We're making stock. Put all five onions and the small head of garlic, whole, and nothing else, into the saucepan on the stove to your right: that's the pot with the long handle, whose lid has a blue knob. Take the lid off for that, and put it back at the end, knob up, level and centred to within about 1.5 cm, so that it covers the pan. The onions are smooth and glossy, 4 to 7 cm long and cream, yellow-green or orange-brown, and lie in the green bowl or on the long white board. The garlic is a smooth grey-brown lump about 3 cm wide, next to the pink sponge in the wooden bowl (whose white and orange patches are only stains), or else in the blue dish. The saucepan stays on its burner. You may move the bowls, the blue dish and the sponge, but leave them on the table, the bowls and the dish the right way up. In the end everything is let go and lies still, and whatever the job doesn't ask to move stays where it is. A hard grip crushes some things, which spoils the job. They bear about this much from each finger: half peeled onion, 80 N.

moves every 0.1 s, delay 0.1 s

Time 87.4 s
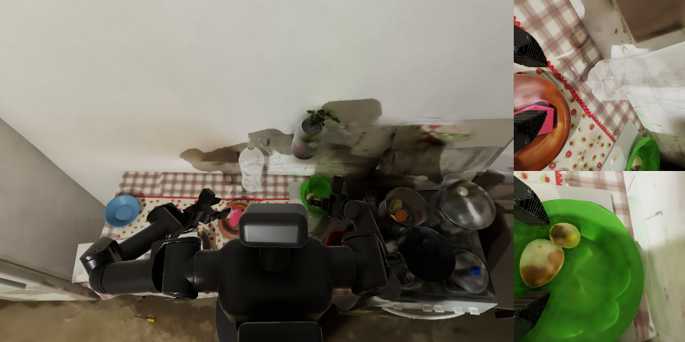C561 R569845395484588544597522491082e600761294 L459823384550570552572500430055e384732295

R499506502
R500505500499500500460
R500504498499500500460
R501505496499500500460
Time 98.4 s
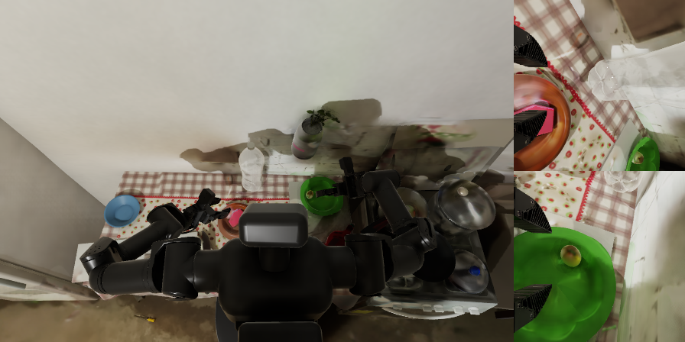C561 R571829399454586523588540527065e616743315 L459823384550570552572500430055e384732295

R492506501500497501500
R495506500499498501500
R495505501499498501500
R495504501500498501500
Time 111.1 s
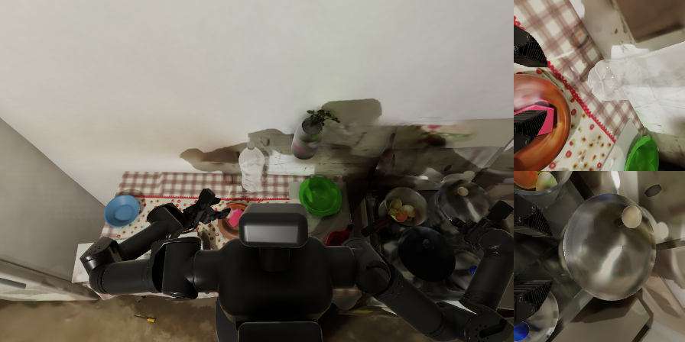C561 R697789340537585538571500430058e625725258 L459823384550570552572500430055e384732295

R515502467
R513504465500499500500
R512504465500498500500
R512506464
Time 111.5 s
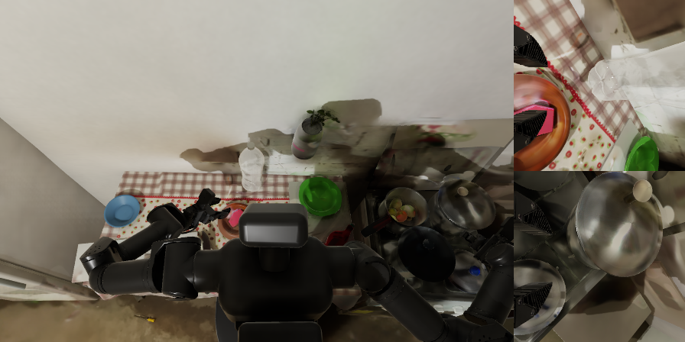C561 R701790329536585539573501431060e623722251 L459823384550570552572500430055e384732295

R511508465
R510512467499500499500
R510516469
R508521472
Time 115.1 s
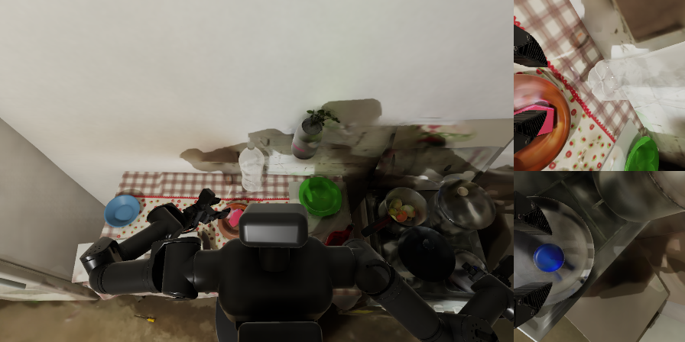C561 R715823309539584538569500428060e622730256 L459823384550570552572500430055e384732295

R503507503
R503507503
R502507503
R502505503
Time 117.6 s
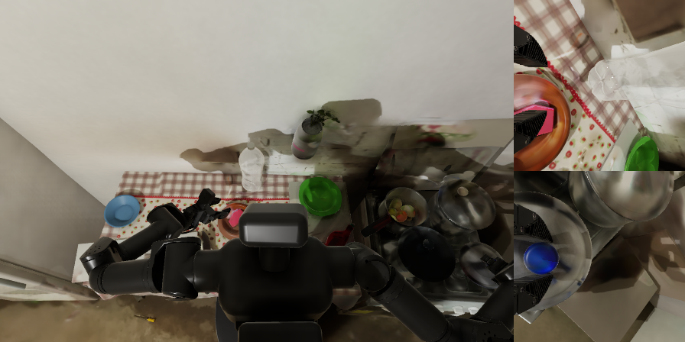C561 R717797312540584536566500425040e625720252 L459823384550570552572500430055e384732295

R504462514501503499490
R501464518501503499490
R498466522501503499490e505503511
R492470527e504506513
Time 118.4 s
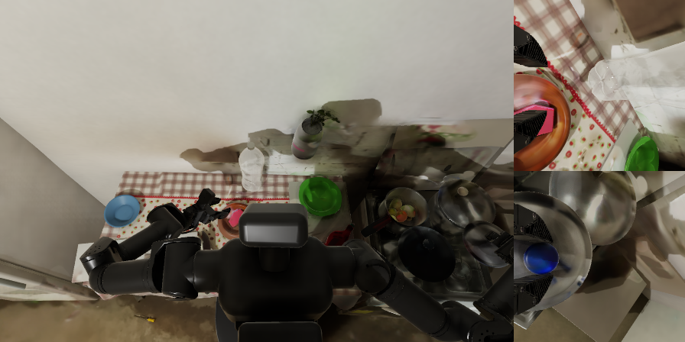C561 R711775329543584532561499420040e628721259 L459823384550570552572500430055e384732295

R481489533e503498505
R480494528
R479495528
R477495530
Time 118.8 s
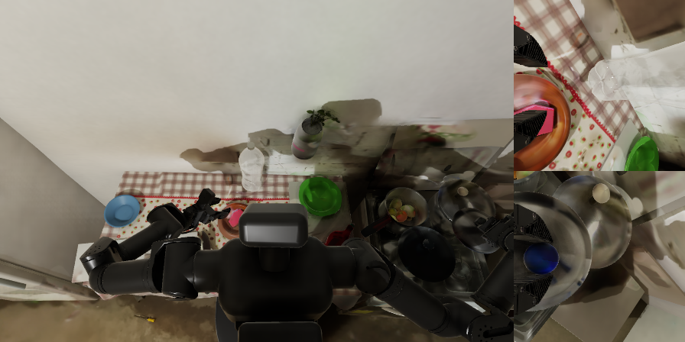C561 R702773340543584532561499421040e628722262 L459823384550570552572500430055e384732295

R476495529501498500490e502497502
R475497528501497500490e502495500
R476500524499497499490
R474502524500497499490
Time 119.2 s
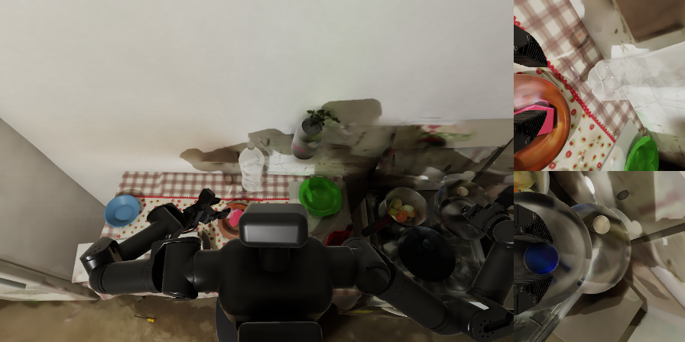C561 R693772350542584534563500422040e629723263 L459823384550570552572500430055e384732295

R473500525501496500490
R471501524501496500490
R472501524500497500490
R471502524500496500490
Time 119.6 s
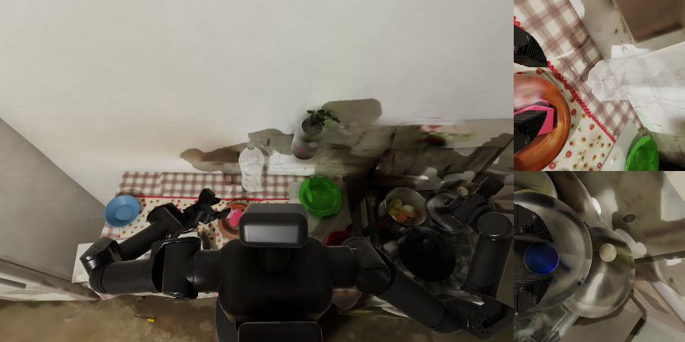C561 R680773360540584536566500425040e629724265 L459823384550570552572500430055e384732295

R472502523500496499490
R471504523501496500490
R470505524501495500490
R471507522500495500490
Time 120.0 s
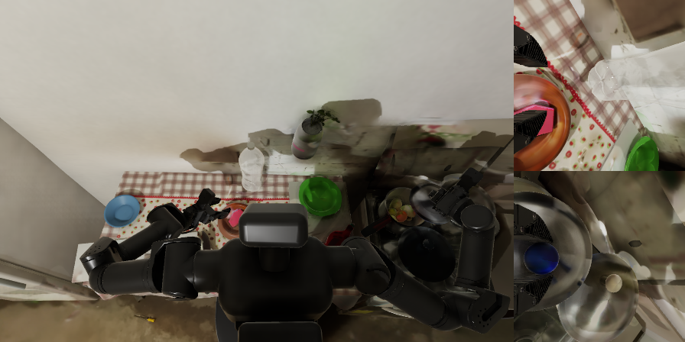C561 R669775368539584538571500429040e629725268 L459823384550570552572500430055e384732295

R471508521500494500490
R475516517501493500490
R480523512501493500490
R488516505500496500490
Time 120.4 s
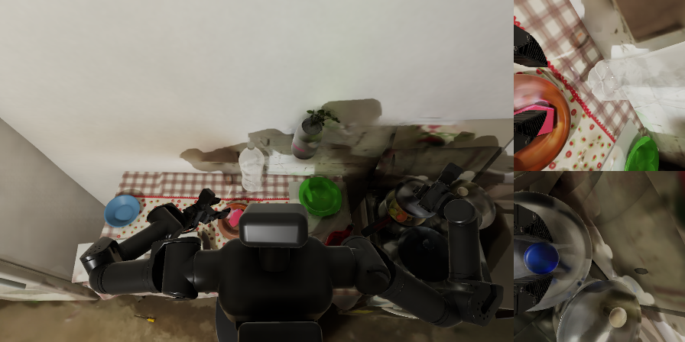C561 R659782375535584542577500436040e629727269 L459823384550570552572500430055e384732295

R495515500
R499516499
R497520496
R498513498
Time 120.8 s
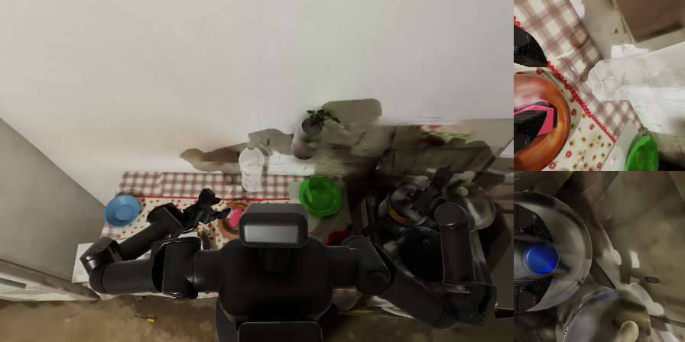C561 R657788374535584542578499437040e628729268 L459823384550570552572500430055e384732295

R499510499
R501508499
R501507498
R501506498
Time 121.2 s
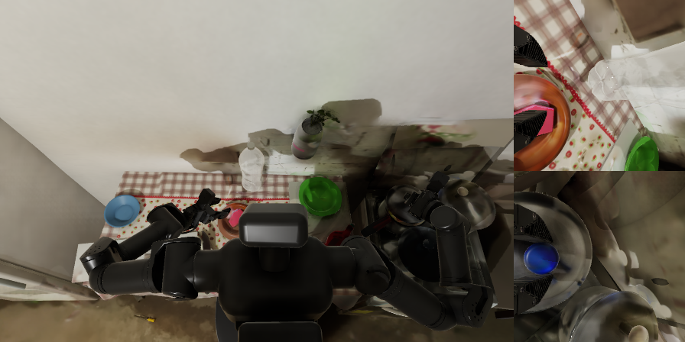C561 R657792373534584542578500438040e626731267 L459823384550570552572500430055e384732295

R501507498
R501507498
R501507498
R502504499
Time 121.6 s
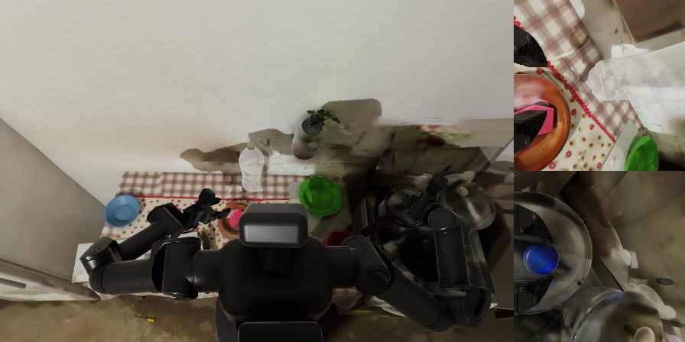C561 R657795373534584542578500438040e626731267 L459823384550570552572500430055e384732295

R502501499500500500523
R502500500500500500523
R502500500500500500521
R502499500500500500510
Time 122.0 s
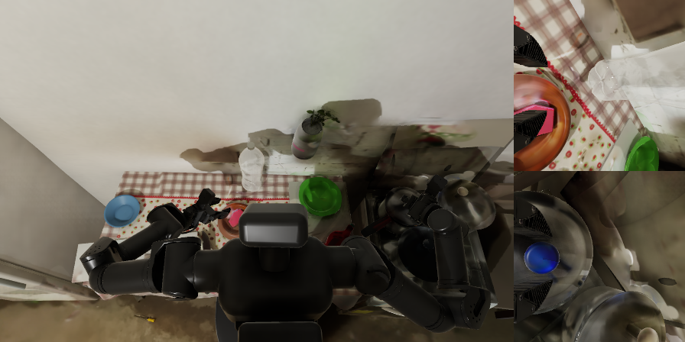C561 R657796372534584542578500438059e626731266 L459823384550570552572500430055e384732295

R502499500
hold
hold
hold
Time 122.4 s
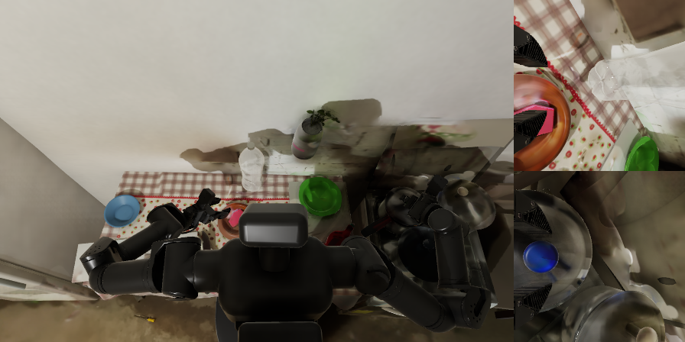C561 R657795372534584542578500438062e626731266 L459823384550570552572500430055e384732295

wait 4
R497493497
R494486493
R492478491
R492475490
R494472492
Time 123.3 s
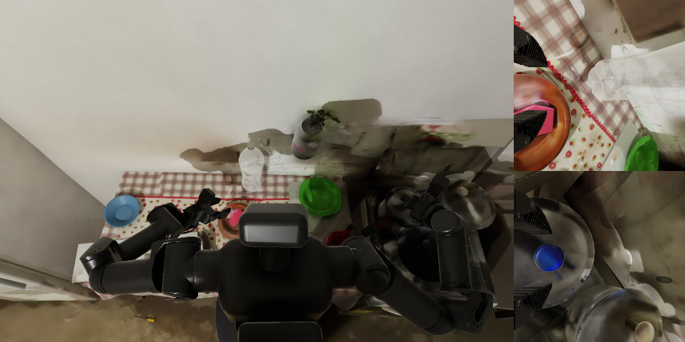C561 R655789370534584542578500438062e625730264 L459823384550570552572500430055e384732295

R495472492
R497473495
R498476496
R500486499
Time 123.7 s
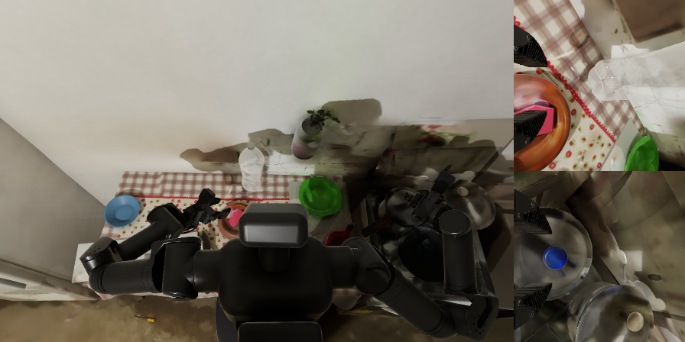C561 R652778367534584542578500438062e625728262 L459823384550570552572500430055e384732295

R500495500
hold
hold
hold
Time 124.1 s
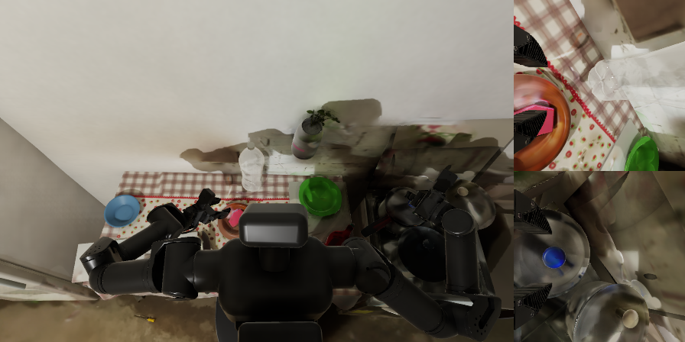C561 R652776367534584542578500438062e626728262 L459823384550570552572500430055e384732295

hold
hold
hold
hold
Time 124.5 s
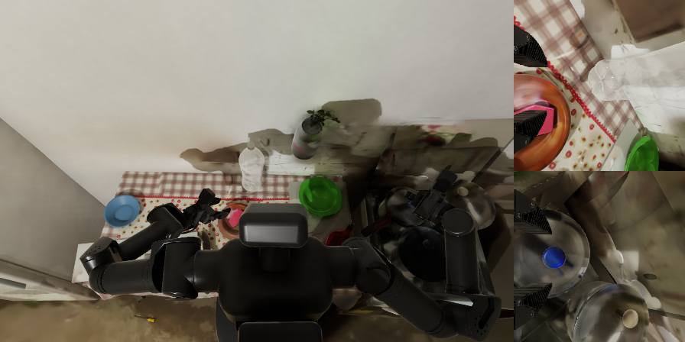C561 R652776367534584542578500438062e626728262 L459823384550570552572500430055e384732295

hold
hold
hold
hold
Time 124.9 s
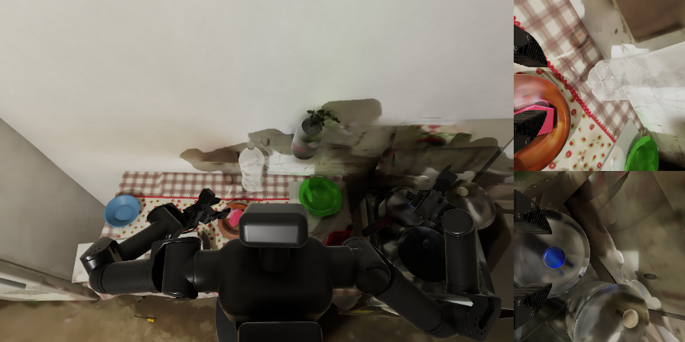C561 R652776367534584542578500438062e626728262 L459823384550570552572500430055e384732295

hold
hold
hold
hold
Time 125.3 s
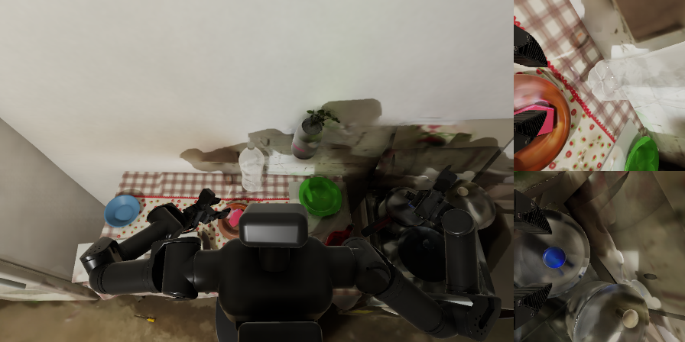C561 R652776367534584542578500438062e626728262 L459823384550570552572500430055e384732295

done
